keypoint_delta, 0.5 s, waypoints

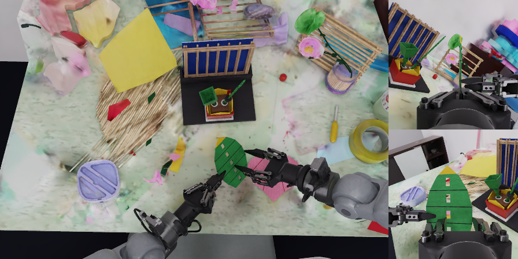R 128 1166 263, -77 52 38, 54 20 82, 52. L 76 1167 228, 67 9 74, 64 -57 -51, 2. Camera 1326, 0 96 28, 100 0 0

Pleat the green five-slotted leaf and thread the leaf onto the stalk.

R529470514485424435415433374 L414453553542431419563428424
